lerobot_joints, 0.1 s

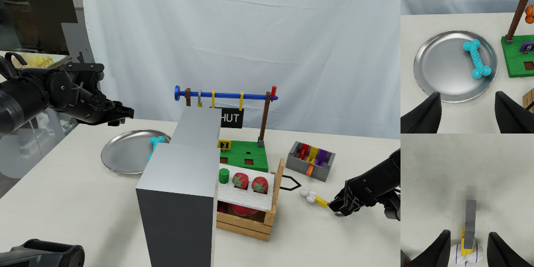R joints -43 109 -53 37 41 77, 337 -292 39, 23 34 -91, -84 55 -1, 31. L joints -1 56 -49 -1 40 1, 288 292 265, 74 3 -67, 5 -100 0, 48. Camera -176 -22 566, 81 17 -56, 20 -98 0
{"right_j1.pos": -43.0, "right_j2.pos": 108.5, "right_j3.pos": -53.3, "right_j4.pos": 37.2, "right_j5.pos": 41.4, "right_j6.pos": 77.4, "right_grip.pos": 31, "left_j1.pos": -1.5, "left_j2.pos": 56.4, "left_j3.pos": -48.7, "left_j4.pos": -1.1, "left_j5.pos": 40.1, "left_j6.pos": 1.1, "left_grip.pos": 48}

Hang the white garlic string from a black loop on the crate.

{"right_j1.pos": -42.8, "right_j2.pos": 109.5, "right_j3.pos": -53.3, "right_j4.pos": 38.0, "right_j5.pos": 40.4, "right_j6.pos": 76.5, "right_grip.pos": 31, "left_j1.pos": -1.5, "left_j2.pos": 56.4, "left_j3.pos": -48.7, "left_j4.pos": -1.1, "left_j5.pos": 40.1, "left_j6.pos": 1.0, "left_grip.pos": 49}
